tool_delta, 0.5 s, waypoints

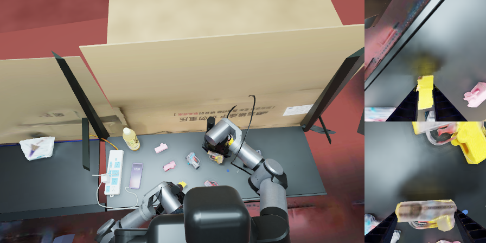R 173 1321 341, 6 100 -3, 93 -7 -36, 85. L -31 1331 153, 10 98 17, -75 -4 66, 22. Camera 1367, 0 93 37, 100 0 0

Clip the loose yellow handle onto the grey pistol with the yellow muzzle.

R450489491505496550460 L514480496501500514478
